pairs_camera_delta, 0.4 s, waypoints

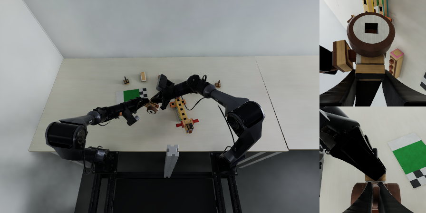R -27 -35 850, -79 28 55, 17 -76 63, 5. L -78 -22 882, 76 -26 60, -51 35 79, 31. Camera 934, 0 -48 -88

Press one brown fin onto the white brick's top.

R: position x=+4 y=+9 z=-2 rotation rx=+0.2 ry=+0.4 rz=-0.7 grip=-5 | L: position x=+2 y=-7 z=-9 rotation rx=+0.8 ry=+1.3 rz=-0.8 grip=-31
